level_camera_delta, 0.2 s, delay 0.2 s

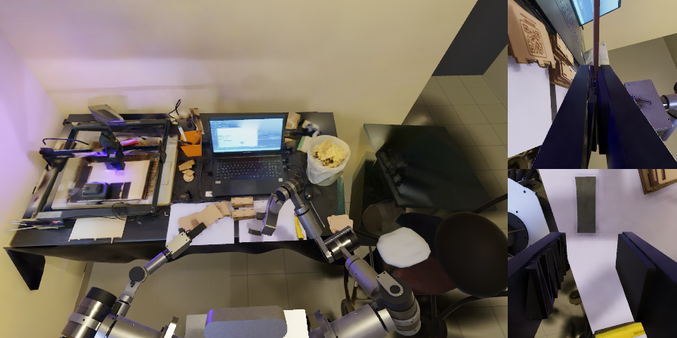R 58 1180 508, -16 99 3, 21 0 98, 37. L -207 1158 492, 72 4 69, 20 -97 -15, 2. Camera 1263, 1 83 56, 100 -1 0

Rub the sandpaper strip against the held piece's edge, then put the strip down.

R500500500500500500499 L437536490479472482498
